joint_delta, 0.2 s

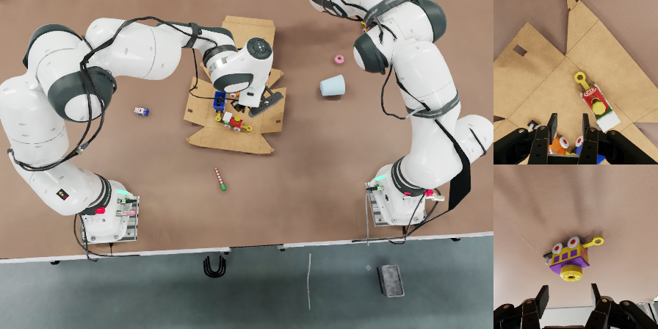R joints 32 56 -28 -70 -17 103 -60, 686 -521 116, -14 -69 -71, 98 -19 -1, 60. L joints -47 27 -18 -110 18 130 73, 300 -1 111, 6 10 -99, -53 85 6, 38. Camera -255 16 1139, 31 0 -95, -6 -100 -1

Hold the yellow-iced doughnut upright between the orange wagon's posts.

R500500500500500500500501 L439478526479519478308499
